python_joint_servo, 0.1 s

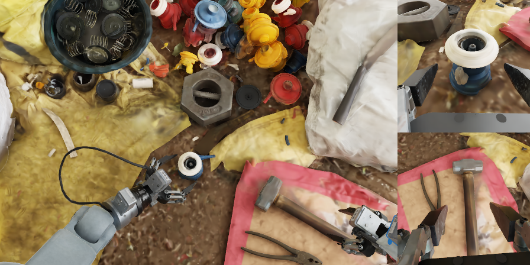R joints -25 10 -62 107 30 -6 -20, 259 -238 185, 16 50 -85, 95 -30 0, 59. L joints 83 -68 -12 -69 -6 -21 19, 326 128 45, 69 -55 -47, -62 -79 0, 87. Camera 115 43 1222, 26 6 -96, 23 -97 0
right.servo_j([-0.444, 0.181, -1.080, 1.875, 0.532, -0.111, -0.351])
right.gripper.move(0.059)
left.servo_j([1.451, -1.187, -0.210, -1.200, -0.098, -0.372, 0.328])
left.gripper.move(0.087)

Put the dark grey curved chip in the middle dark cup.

right.gripper.move(0.060)
left.servo_j([1.543, -1.135, -0.240, -1.355, -0.121, -0.318, 0.323])
left.gripper.move(0.088)
